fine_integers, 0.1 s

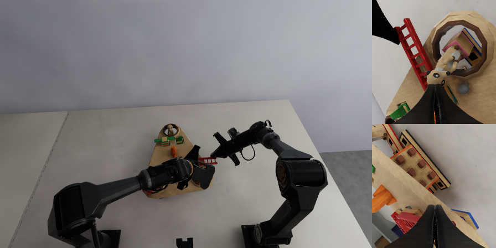R 315 -151 136, 4 71 -71, -58 -56 -60, 0. L 234 -57 195, 44 -26 -86, -75 43 -51, 0. Camera -96 -35 887, 62 0 -79, -3 -100 -3
31457,-15069,13624,-22509,7348,2492,0,23360,-5743,19459,-14041,24287,-6648,0

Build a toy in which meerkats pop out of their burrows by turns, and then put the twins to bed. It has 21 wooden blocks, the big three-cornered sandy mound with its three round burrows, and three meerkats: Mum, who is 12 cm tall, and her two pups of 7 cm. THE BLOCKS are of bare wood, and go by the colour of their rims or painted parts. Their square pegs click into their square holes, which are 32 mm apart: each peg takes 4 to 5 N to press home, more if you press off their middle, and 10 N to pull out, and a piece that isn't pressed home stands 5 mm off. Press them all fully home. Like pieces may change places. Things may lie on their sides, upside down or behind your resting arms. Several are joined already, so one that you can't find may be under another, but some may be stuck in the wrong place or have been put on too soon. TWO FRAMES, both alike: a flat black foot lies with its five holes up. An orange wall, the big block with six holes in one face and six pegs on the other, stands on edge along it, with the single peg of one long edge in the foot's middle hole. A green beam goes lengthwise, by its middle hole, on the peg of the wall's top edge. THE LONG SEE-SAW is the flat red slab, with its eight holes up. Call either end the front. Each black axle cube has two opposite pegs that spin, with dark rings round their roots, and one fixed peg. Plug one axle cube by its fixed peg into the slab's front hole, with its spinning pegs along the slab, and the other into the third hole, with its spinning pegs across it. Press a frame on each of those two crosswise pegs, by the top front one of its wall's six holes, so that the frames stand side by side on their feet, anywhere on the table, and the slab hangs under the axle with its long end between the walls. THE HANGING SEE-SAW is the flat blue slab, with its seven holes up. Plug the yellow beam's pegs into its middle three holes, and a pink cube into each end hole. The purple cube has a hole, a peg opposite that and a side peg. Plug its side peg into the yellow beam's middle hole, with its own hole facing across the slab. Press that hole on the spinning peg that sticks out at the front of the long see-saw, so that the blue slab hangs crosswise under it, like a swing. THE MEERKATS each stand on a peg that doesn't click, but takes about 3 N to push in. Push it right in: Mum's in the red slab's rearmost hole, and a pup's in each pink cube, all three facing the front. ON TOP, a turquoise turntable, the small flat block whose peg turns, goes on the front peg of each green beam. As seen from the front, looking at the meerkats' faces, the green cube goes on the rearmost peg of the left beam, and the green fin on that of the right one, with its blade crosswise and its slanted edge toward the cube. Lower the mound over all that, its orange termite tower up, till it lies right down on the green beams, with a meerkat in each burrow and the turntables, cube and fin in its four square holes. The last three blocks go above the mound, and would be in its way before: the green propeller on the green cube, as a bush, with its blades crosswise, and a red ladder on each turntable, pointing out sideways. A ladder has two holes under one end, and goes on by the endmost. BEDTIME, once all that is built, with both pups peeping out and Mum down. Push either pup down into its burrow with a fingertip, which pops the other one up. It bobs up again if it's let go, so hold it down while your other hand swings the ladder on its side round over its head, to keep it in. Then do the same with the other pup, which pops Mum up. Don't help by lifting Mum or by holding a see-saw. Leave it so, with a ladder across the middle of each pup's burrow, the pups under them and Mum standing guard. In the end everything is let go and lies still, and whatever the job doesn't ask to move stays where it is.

30614,-15576,13910,-22394,7686,1852,0,23138,-6283,17640,-14116,24262,-6567,0
